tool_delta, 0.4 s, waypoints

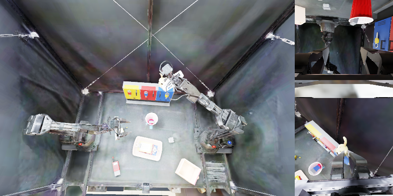R 130 749 507, -31 71 63, 75 -22 62, 9. L -112 916 225, 94 31 16, -17 3 98, 66. Camera 1139, 1 90 44, 100 -1 0

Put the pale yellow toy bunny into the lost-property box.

R439349460516487497491 L500500500
